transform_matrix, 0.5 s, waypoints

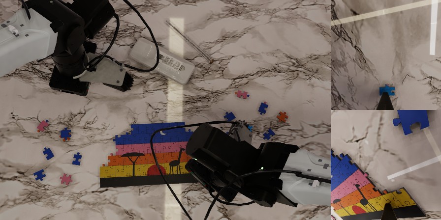R 163 -79 17, 19 36 -91, -56 -72 -40, 0. L 335 157 20, 0 0 -100, -98 18 0, 0. Camera -2 -4 859, 32 -1 -95, 2 -100 2
right matrix: 0.808 -0.560 0.186 0.163 -0.586 -0.724 0.365 -0.079 -0.070 -0.403 -0.912 0.017; gripper: 0.000
left matrix: -0.185 -0.983 -0.002 0.335 -0.983 0.185 0.001 0.157 -0.001 0.002 -1.000 0.020; gripper: 0.000

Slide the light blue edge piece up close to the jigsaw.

right matrix: 0.804 -0.570 0.168 0.161 -0.590 -0.733 0.337 -0.085 -0.069 -0.371 -0.926 0.012
left matrix: -0.184 -0.983 -0.005 0.321 -0.983 0.184 0.003 0.150 -0.002 0.005 -1.000 0.011
